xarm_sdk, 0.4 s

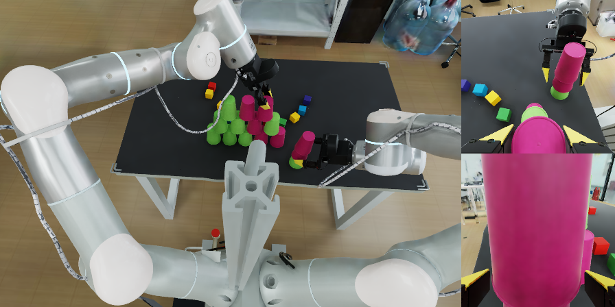R 448 -175 82, 24 90 -35, 97 -25 0, 84. L 542 -35 247, -14 -53 -84, -98 17 5, 45. Camera -90 49 962, 50 3 -86, 6 -100 0
right.set_servo_cartesian([447.7, -175.3, 82.1, 179.2, -69.3, 76.0])
right.set_gripper_position(845)
left.set_servo_cartesian([542.0, -35.0, 246.5, 176.7, -33.1, -98.3])
left.set_gripper_position(456)

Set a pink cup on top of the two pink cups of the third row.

right.set_servo_cartesian([448.2, -175.9, 81.5, 178.7, -69.0, 76.3])
right.set_gripper_position(469)
left.set_servo_cartesian([541.2, -35.6, 267.6, 176.7, -33.1, -98.2])
left.set_gripper_position(636)
